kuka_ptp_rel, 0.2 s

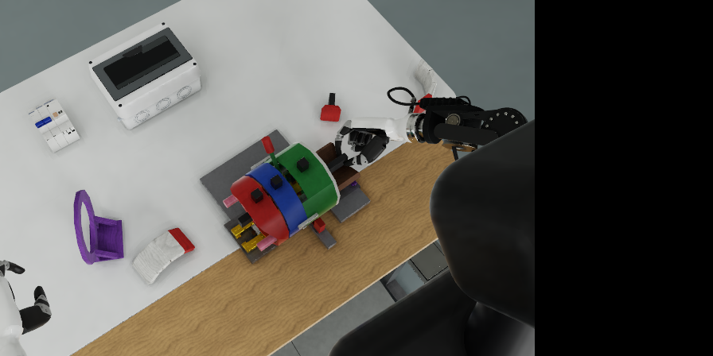R joints 32 -35 27 67 -51 6 -5, 419 -169 73, -9 99 -14, 99 8 -8, 11, tips -109 119 150, -122 158 165, -106 114 121, -122 112 104, -143 110 95. L joints -69 80 26 -98 55 41 -11, 417 409 290, 46 -65 -61, 88 24 41, 29, tips 48 112 187, 51 176 197, 52 125 145, 71 130 131, 93 133 126. Camera 27 244 1173, 36 -22 -91, -52 -85 0

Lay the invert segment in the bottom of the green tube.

R: PTP_REL {A1 0.04, A2 0.20, A3 0.01, A4 0.18, A5 -0.07, A6 -0.29, A7 -0.66}
R: GRIP(0.0)
L: GRIP(31.8)
